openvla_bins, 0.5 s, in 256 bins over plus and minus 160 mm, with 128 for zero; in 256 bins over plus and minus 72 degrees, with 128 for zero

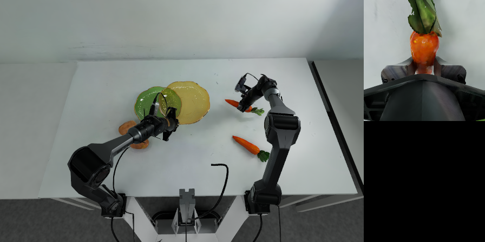R 300 -79 1105, -22 33 92, -50 77 -40, 29. L -26 12 977, 36 -1 93, -27 96 12, 6. Camera 988, -2 -48 -88

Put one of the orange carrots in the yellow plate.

150 102 95 134 140 141 0 193 158 175 127 134 141 0
